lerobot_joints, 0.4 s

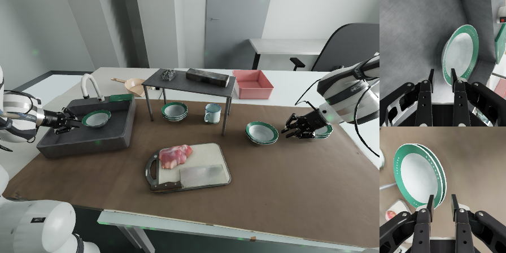R joints -2 0 -5 -135 50 135 -19, 536 -368 92, 22 52 -82, -33 -75 -57, 30. L joints 7 7 28 -130 -72 135 28, 520 693 83, 63 -29 -72, 65 -30 70, 30. Camera -73 3 623, 75 11 -65, 12 -99 -2
{"right_j1.pos": -2.2, "right_j2.pos": 0.5, "right_j3.pos": -4.6, "right_j4.pos": -135.1, "right_j5.pos": 50.3, "right_j6.pos": 135.1, "right_j7.pos": -19.4, "right_grip.pos": 34, "left_j1.pos": 6.8, "left_j2.pos": 7.4, "left_j3.pos": 28.3, "left_j4.pos": -130.5, "left_j5.pos": -72.4, "left_j6.pos": 134.6, "left_j7.pos": 27.9, "left_grip.pos": 35}

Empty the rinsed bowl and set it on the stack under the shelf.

{"right_j1.pos": -2.2, "right_j2.pos": 0.3, "right_j3.pos": -4.6, "right_j4.pos": -135.3, "right_j5.pos": 50.3, "right_j6.pos": 135.1, "right_j7.pos": -19.4, "right_grip.pos": 34, "left_j1.pos": 6.9, "left_j2.pos": 8.0, "left_j3.pos": 28.2, "left_j4.pos": -130.0, "left_j5.pos": -73.1, "left_j6.pos": 134.2, "left_j7.pos": 28.4, "left_grip.pos": 34}
